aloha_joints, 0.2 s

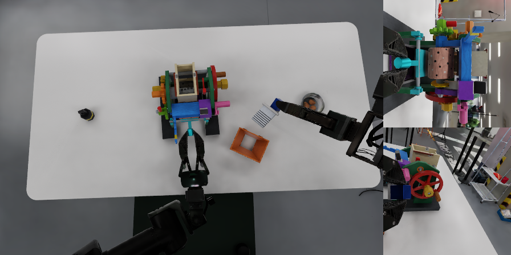R joints -1 -52 -12 -105 -122 64 -21, 446 -239 225, 51 67 -53, 8 -66 -75, 24. L joints -5 16 -67 -85 11 -18 68, 398 0 67, 100 5 -8, 5 -100 1, 18. Camera 284 -8 867, 17 1 -99, -3 -100 -1
[-0.091, 0.286, -1.173, -1.484, 0.188, -0.321, 1.183, 0.19, -0.023, -0.912, -0.218, -1.830, -2.130, 1.122, -0.367, 0.25]

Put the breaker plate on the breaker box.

[-0.092, 0.286, -1.174, -1.484, 0.188, -0.322, 1.185, 0.03, -0.135, -0.898, -0.153, -1.855, -2.012, 1.158, -0.285, 0.11]
